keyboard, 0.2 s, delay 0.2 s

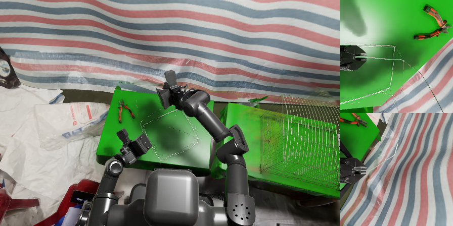R -12 1047 671, -29 56 77, 93 -3 37, 1. L -139 1260 427, 30 68 67, 78 -58 24, 4. Camera 1340, 1 90 43, 100 -1 0

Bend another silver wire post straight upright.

R> d11 r2 s25 i6 q2 j2 x1 L> x4
